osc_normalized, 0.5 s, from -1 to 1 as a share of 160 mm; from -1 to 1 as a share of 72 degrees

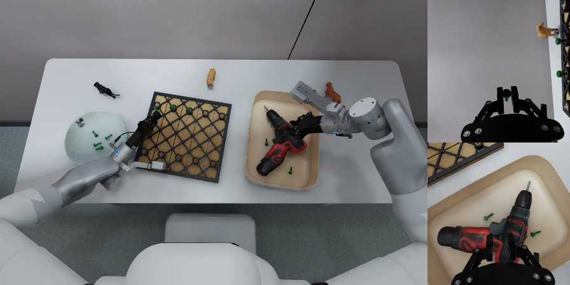R 439 -267 172, 29 41 -87, 81 -58 0, 21. L 493 174 133, 76 -63 16, 16 -4 -99, 11. Camera 138 -9 909, 32 -1 -95, 0 -100 1

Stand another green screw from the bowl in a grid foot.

[0.000, 0.000, 0.000, 0.000, 0.000, 0.000, 0.43, 0.146, -0.406, -0.068, -0.416, 0.204, 0.256, 0.78]
